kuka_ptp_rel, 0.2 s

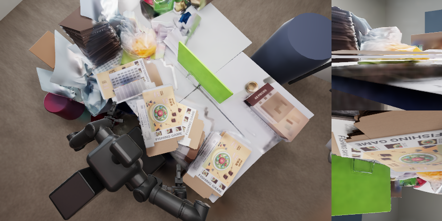R joints 46 -124 44 -132 25 21 -79, 208 -303 215, 66 72 -20, 14 15 98, 26. L joints 53 15 4 -97 -48 21 54, 128 466 37, 81 59 -1, -1 0 -100, 7. Camera 253 -105 1484, 13 14 -98, 75 -66 0

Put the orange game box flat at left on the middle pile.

R: GRIP(26.0)
L: PTP_REL {A1 -0.26, A2 -3.94, A3 -0.38, A4 -2.03, A5 0.31, A6 4.49, A7 0.25}
L: GRIP(0.6)
